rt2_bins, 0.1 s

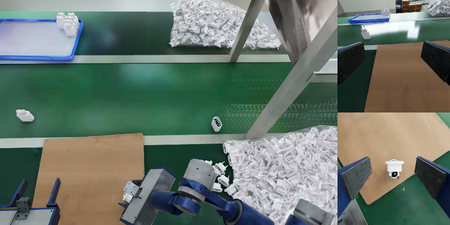R 357 146 118, 27 46 -85, 86 -51 -1, 66. L 389 408 139, 93 2 -37, 1 -100 -4, 86. Camera 200 57 842, 52 -4 -85, -4 -100 3

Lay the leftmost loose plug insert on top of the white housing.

0 128 128 128 128 128 128 59 128 128 128 128 128 128 0
